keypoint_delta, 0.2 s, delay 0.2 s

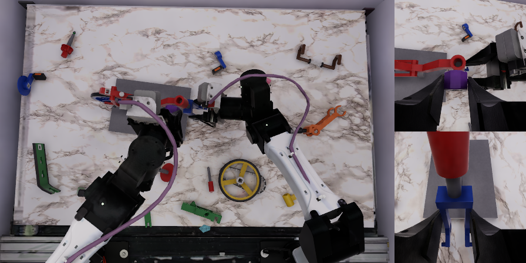R -3 725 123, -94 31 11, 11 1 99, 37. L -53 598 96, 24 43 87, 95 -29 -12, 28. Camera 853, 1 100 8, 100 -1 0

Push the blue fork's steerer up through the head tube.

R491465500503499540495497467 L500500500474508503526492497
